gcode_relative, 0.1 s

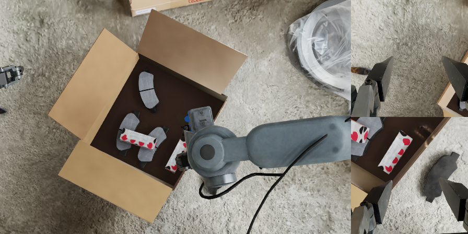R 259 -33 113, 6 5 -100, 4 -100 -4, 61. L 503 347 223, 42 -20 -88, -6 -98 20, 60. Camera 136 38 1331, 19 -3 -98, -15 -99 0

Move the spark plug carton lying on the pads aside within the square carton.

T1 G91 G1 X3.7 Y7.6 Z0.3 A0.1 B-0.3 C4.1 S62.8
T2 G91 G1 X0.0 Y0.0 Z0.0 A0.0 B0.0 C0.0 S60.2
